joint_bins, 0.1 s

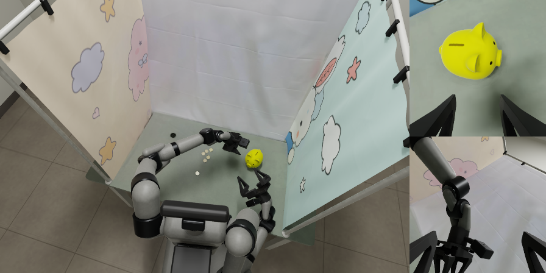R joints 58 4 36 -146 23 -56 -65, 244 -195 282, 67 64 37, 18 -63 75, 89. L joints -45 11 -59 -85 -2 19 -56, 442 -186 136, -9 -64 -76, -90 38 -20, 44. Camera -147 -32 1242, 51 3 -86, 8 -100 1

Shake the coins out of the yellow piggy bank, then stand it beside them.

128 128 128 128 128 128 128 252 129 126 128 130 127 127 128 122
